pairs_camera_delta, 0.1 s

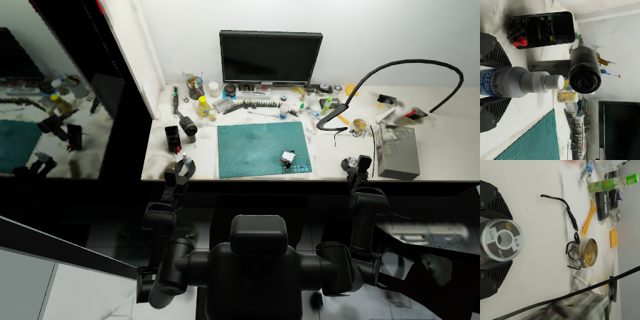R 558 12 1408, 17 -43 89, 98 18 -10, 54. L -253 13 1364, 14 -64 76, 99 14 -7, 38. Camera 1277, 0 -46 -89

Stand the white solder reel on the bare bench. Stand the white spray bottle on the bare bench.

R: position x=-1 y=+1 z=+1 grip=-34 | L: position x=+1 y=+0 z=+0 rotation rx=+0.1 ry=+0.1 rz=+0.1 grip=-38
